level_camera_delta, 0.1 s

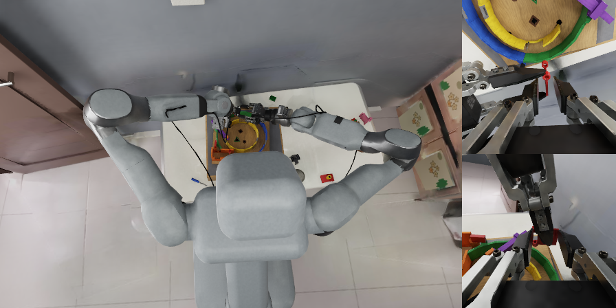R 25 1036 539, -86 37 34, 26 -24 93, 36. L 18 1043 547, 25 88 41, -94 12 31, 20. Camera 1316, 0 95 31, 100 0 0

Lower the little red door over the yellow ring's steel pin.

R500500500500500500464 L500500502499500501480
